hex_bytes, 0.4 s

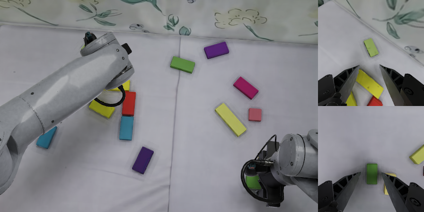R 232 1053 183, -18 98 2, 8 0 100, 50. L -142 1050 474, -18 91 38, 83 -6 56, 49. Camera 1097, 0 94 33, 100 0 0

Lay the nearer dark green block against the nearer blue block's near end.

8008008008008008005DC8FE7F88815CF855CF95E0
